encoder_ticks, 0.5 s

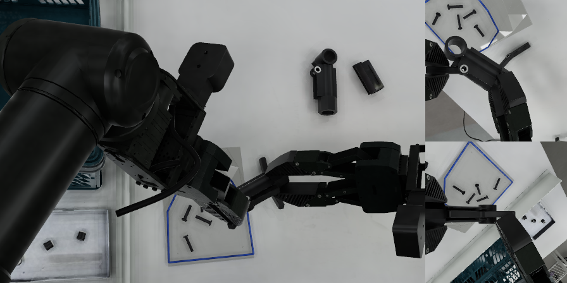R joints -33 -33 41 -57 26 -50 43, 449 -97 102, 12 77 -63, 69 40 61, 30. L joints -60 17 -60 -55 88 79 -4, 398 -17 133, -25 -58 -77, -35 -69 63, 9. Camera 295 193 846, 26 -25 -93, -6 -97 24
1672,1674,2515,1403,2348,1484,2532,30,1367,2240,1361,1417,3045,2952,2004,9

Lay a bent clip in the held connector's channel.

1672,1674,2515,1403,2348,1484,2533,0,1347,2250,1305,1427,3161,2922,2078,0
